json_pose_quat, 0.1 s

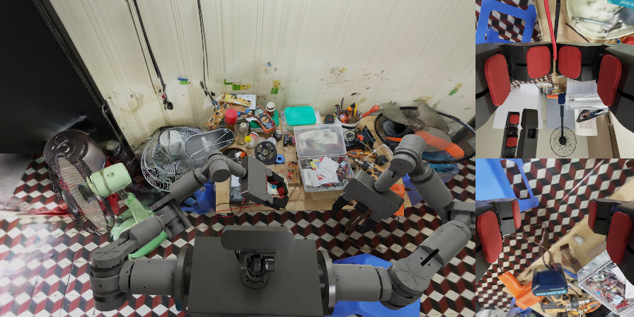R 306 -420 158, 0 2 -100, 65 76 2, 106. L 421 -166 93, 0 -68 -73, 100 -4 3, 2. Camera -133 34 1333, 52 2 -85, 3 -100 -1
{"right": {"position": [0.306, -0.420, 0.158], "rotation": [0.002, -0.349, -0.937, -0.011], "gripper": 0.106}, "left": {"position": [0.421, -0.166, 0.093], "rotation": [0.266, 0.674, 0.640, -0.254], "gripper": 0.002}}

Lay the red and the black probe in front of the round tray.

{"right": {"position": [0.305, -0.420, 0.157]}, "left": {"position": [0.421, -0.177, 0.089], "rotation": [0.273, 0.672, 0.638, -0.259], "gripper": 0.000}}
